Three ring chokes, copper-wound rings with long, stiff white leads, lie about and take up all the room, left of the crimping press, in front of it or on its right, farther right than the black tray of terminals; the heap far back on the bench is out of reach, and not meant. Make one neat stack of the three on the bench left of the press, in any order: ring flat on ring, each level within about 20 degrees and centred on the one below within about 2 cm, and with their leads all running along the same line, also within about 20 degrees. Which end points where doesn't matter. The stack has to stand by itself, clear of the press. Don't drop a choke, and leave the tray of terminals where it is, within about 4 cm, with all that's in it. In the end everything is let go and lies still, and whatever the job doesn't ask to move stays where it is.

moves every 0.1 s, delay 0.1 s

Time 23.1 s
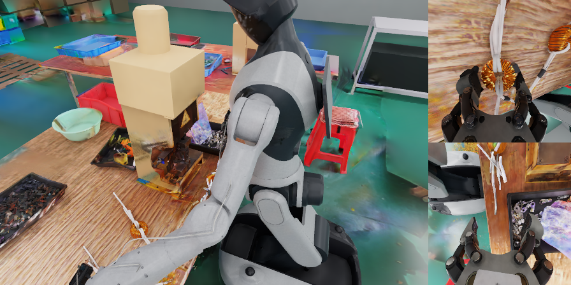C539 R525705518477585453410499543099e608616568 L421729342482589543540467586071e498643345

L500501501500500500460
L500496501
L500490500
L499482500e509490487
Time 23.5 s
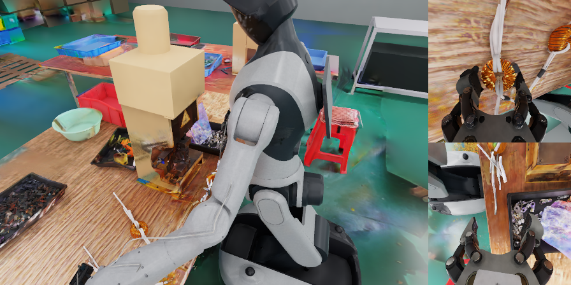C539 R525705518477585453410499543099e608616568 L422729342483589542539467586071e499643345

L495473499e510487484
L496481499
L498493500
L497497501
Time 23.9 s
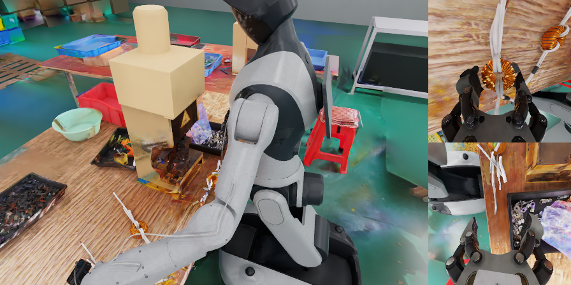C539 R525705518477585453410499543099e608616568 L422723342483589542539467586071e502640341

L496496501
L496496501
L496496501
L496496501
L497497501
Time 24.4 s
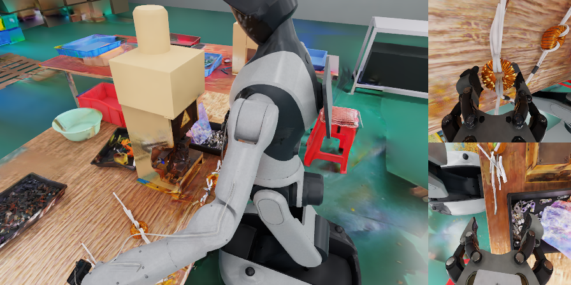C539 R525705518477585453410499543099e608616568 L422723342483589542539467586071e502640341

L498498500
hold
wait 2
L499486505500502501490
L498472510499504502490
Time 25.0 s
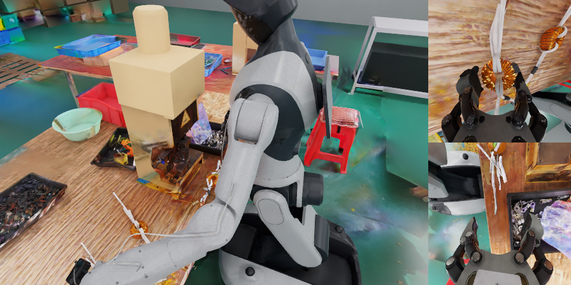C539 R525705518477585453410499543099e608616568 L421722342482589543540467585071e502639340

L495468522496509504490
L496472533495513505490
L496481538496515505490
L496488535496513505490e499493496
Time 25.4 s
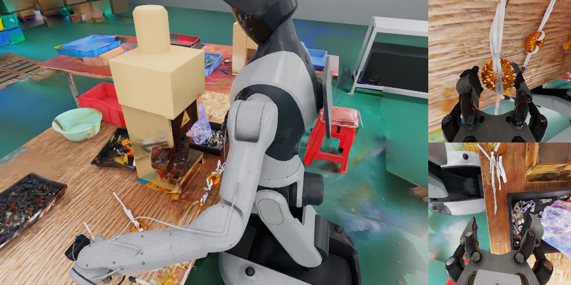C539 R525705518477585453410499543099e608616568 L418710353482589541553473581071e506637337

L498494527497510503490e498493496
L498497528497510503490
L497499530497510504490
L495497532499510505490
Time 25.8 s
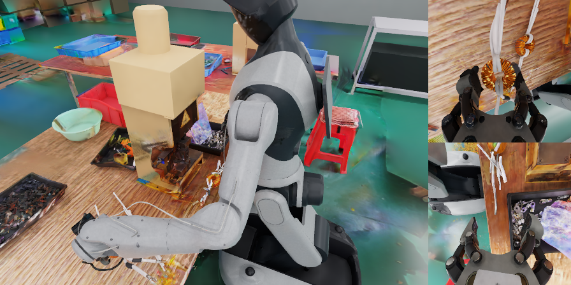C539 R525705518477585453410499543099e608616568 L417707364483590540566481573071e505635336

L498499518499506502490
L498501515499504502490
L498502516499505502490
L499501519500505502490
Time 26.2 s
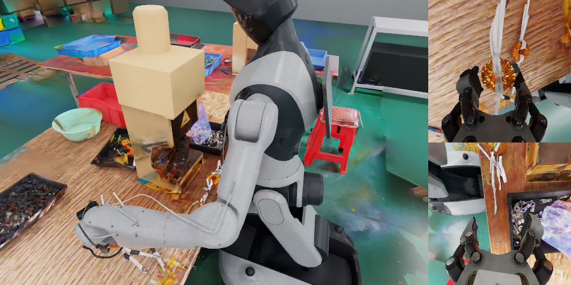C539 R525705518477585453410499543099e608616568 L415706372482590539573485567071e503636337

L499501515500504502490e496498501
L499501512500503501490e496497500
L499502508
L499501507499502501490
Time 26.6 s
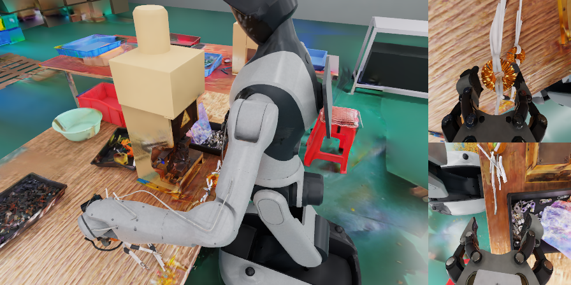C539 R525705518477585453410499543099e608616568 L415706377482590540577487563071e502636338

L500501507
L500502509500502501490
L500502509500502501490
L500501507
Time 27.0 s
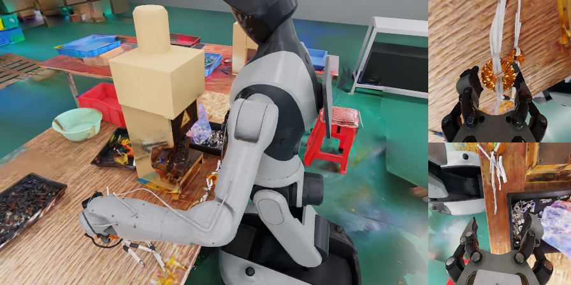C539 R525705518477585453410499543099e608616568 L414706379482590540578489561071e501637339

L500501504e497496499
L500501502e498496498
hold
hold
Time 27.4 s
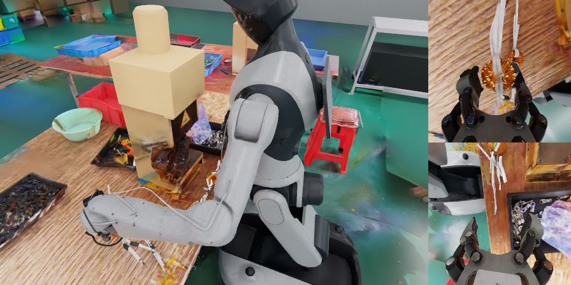C539 R525705518477585453410499543099e608616568 L414706381482590540579489560071e501636338

hold
L509503512
L518505524
L523505531
L519514525
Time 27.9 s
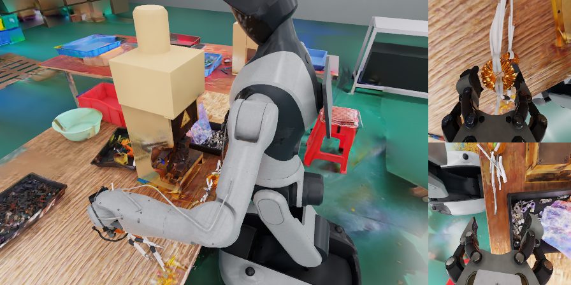C539 R525705518477585453410499543099e608616568 L418707387482590540578489561071e503637338

L513520517
L512522513
L508514510
L505512506
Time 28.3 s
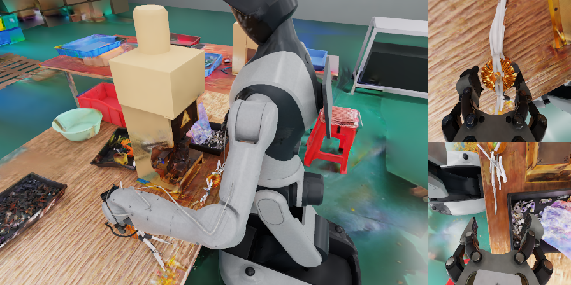C539 R525705518477585453410499543099e608616568 L423714393482590540579489561071e506641339

L502513503
L502513502
L501509502
L500507502
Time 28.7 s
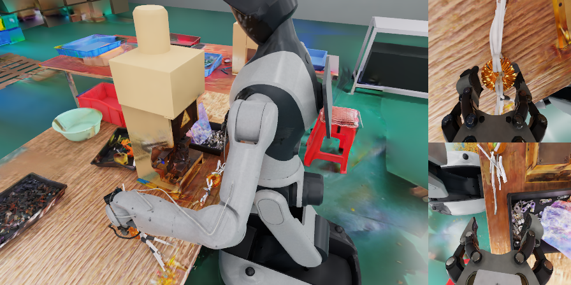C539 R525705518477585453410499543099e608616568 L424718394482590540579489561071e506643341

L501507501
L501507501
L501505501
L501505501
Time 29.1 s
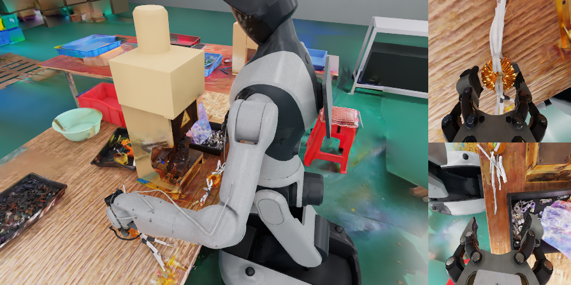C539 R525705518477585453410499543099e608616568 L424721394482590540579489561071e506643342

L500506501
L501505501500501499529
L501502501500501500529
L501502500500500500524
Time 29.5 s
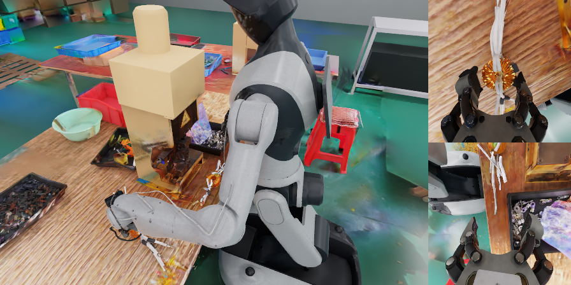C539 R525705518477585453410499543099e608616568 L424722394482590540579489560074e506644342

L504504499500500499507
L504504499
L504505498
L503504499
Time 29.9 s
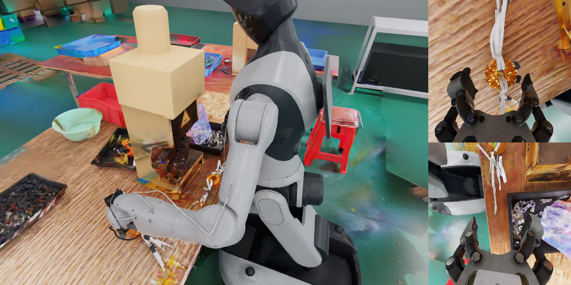C539 R525705518477585453410499543099e608616568 L423721394482589541579489560098e506644342

L502502500
L501502500
hold
hold
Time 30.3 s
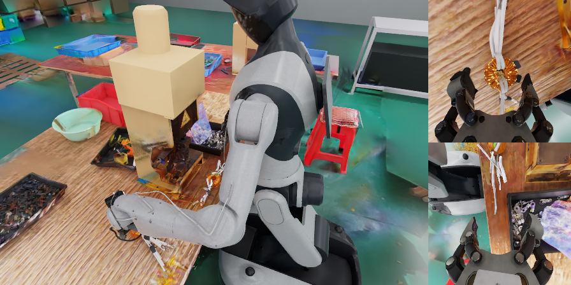C539 R525705518477585453410499543099e608616568 L424722394482590541579489560099e506644342

hold
hold
L500486500
L500473500
L502459505499504501500
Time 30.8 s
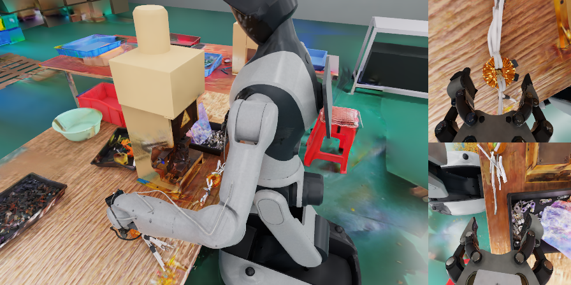C539 R525705518477585453410499543099e608616568 L424719395483590541579488560099e506643341

L508454510498508501500
L517465515498512501500
L525480517498515501500
L522492513498512500500
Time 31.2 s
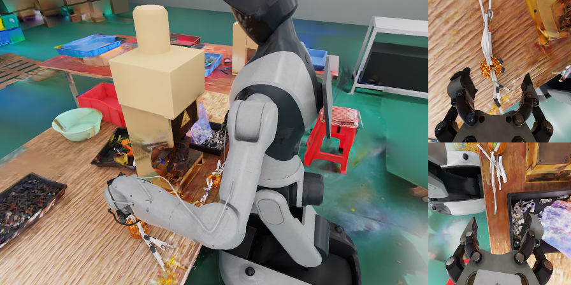C539 R525705518477585453410499543099e608616568 L428705398486590541585490552099e506637337

L524497511498511500500
L531500511498513500500
L530501510499512500500
L529503509499511500500
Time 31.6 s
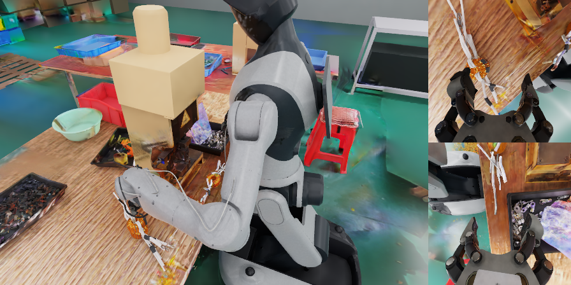C539 R525705518477585453410499543099e608616568 L440704404495591541594490534099e508634334

L532505509499511501500
L535506511499512500500
L522504506499508500500
L521504506500507500505
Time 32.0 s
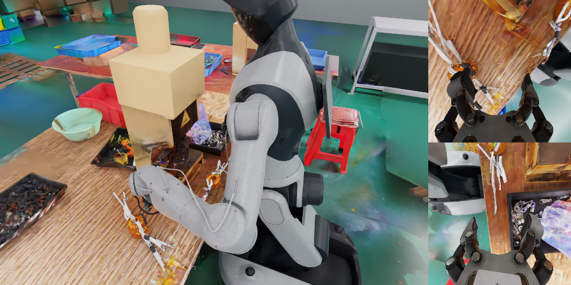C539 R525705518477585453410499543099e608616568 L452706408500592540598491519099e511633333

L529507508500509501505
L535508511499510500500
L523505508500506500500
L522505509500506500500
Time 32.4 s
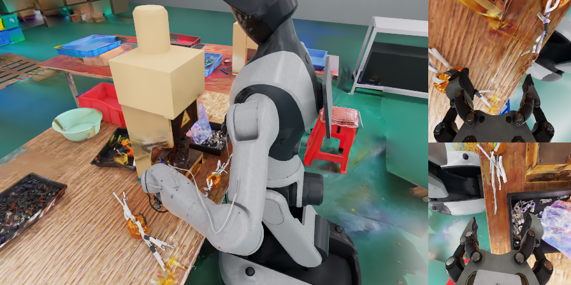C539 R525705518477585453410499543099e608616568 L463708411504592539599492508103e514633332

L528507511500508500500e501495497
L536509515501510500500e501495497
L523506508500507500500
L522505511500506500500
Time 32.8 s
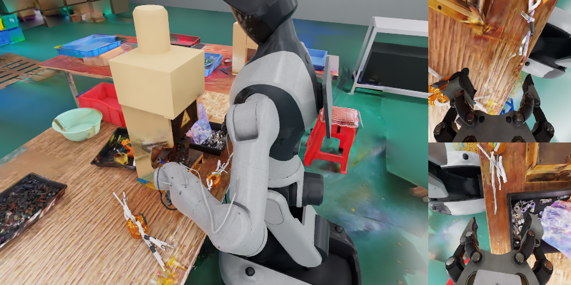C539 R525705518477585453410499543099e608616568 L473711415507592539600493497103e515632331

L525506516501507501500
L533507521502509500500
L521503513501506500500e498502502
L518502516501505500500e496505503
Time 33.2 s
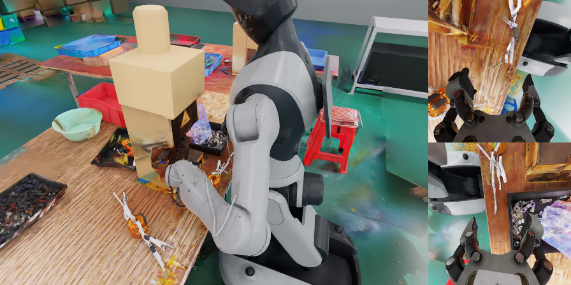C539 R525705518477585453410499543099e608616568 L483714421510592538599494487103e517635333

L520503521501506501500
L528504528502508500500
L517501518502505500500
L513499520502504500500
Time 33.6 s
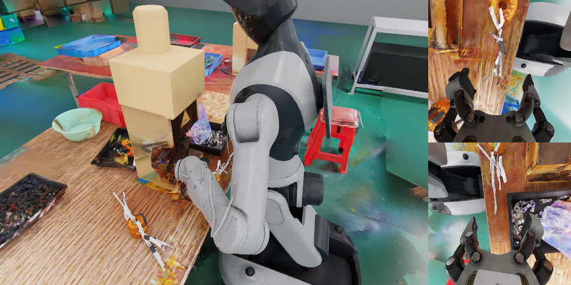C539 R525705518477585453410499543099e608616568 L491716427513592538598495480103e517639335

L514500527502505501500
L520500535503506501500
L512499522502504501500e494510510
L509497523502504500500e490510511
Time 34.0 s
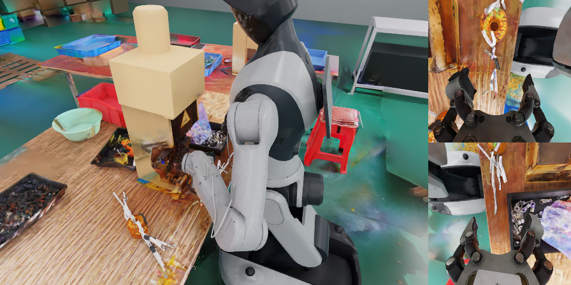C539 R525705518477585453410499543099e608616568 L497716438515591540596496473103e518647342

L508498528502505501500
L510498533503505501500
L506498522502503500500
L502499519502502500500
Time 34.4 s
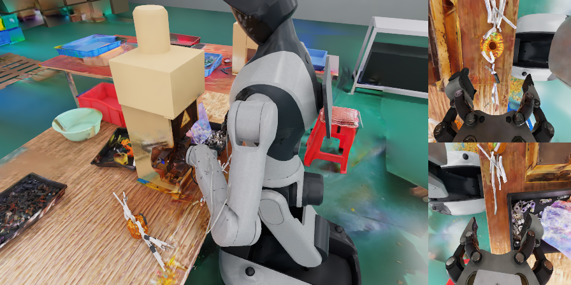C539 R525705518477585453410499543099e608616568 L501715448516590541594498467103e516653348

L500501518
L502501517501501500500e490506512
L501501513e489503508
L500500510501502501500
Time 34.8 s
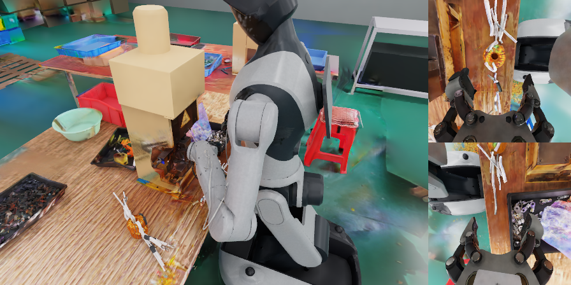C539 R525705518477585453410499543099e608616568 L502715456517589543594499465103e514657353

L500500508
L500500507
L500501507
L500501506500501500500
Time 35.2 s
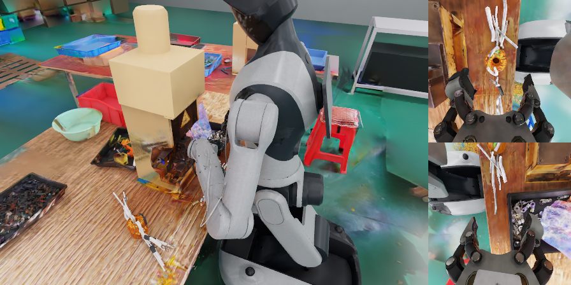C539 R525705518477585453410499543099e608616568 L502715459517589543593500464103e512658356

L500500506e492500503
L500500505e491499502
hold
hold
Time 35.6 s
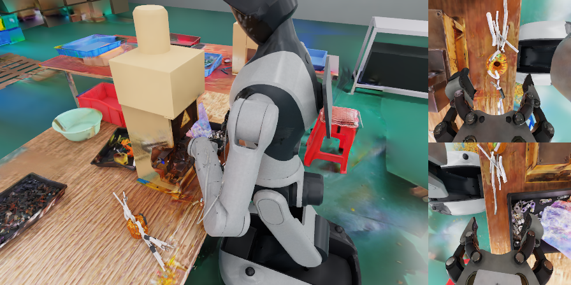C539 R525705518477585453410499543099e608616568 L502715462517588543593500463103e510659358

hold
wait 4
L500515504501502500500
L499529508501503500500
L500526506499503500500
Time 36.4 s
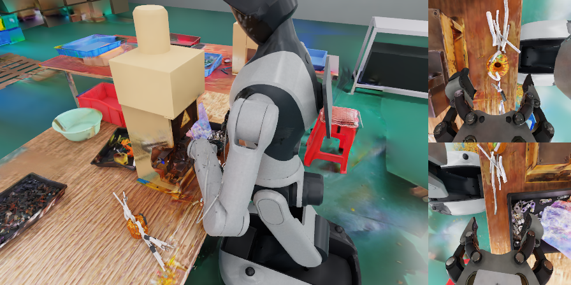C539 R525705518477585453410499543099e608616568 L502719462518588544592500461103e510659359

L501521504
L501523504
L501524501e494500504
L502521501e492499503
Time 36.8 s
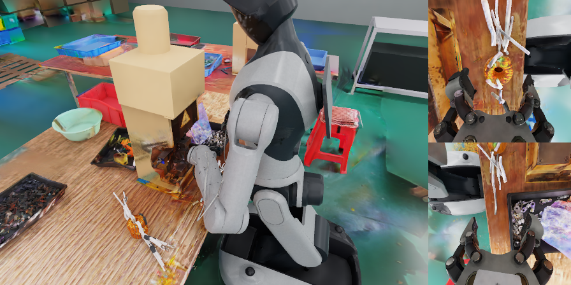C539 R525705518477585453410499543099e608616568 L502728464518588543591501459103e510661362

L499518499
L500517499
L501509501500500500460
L501502501500500500460
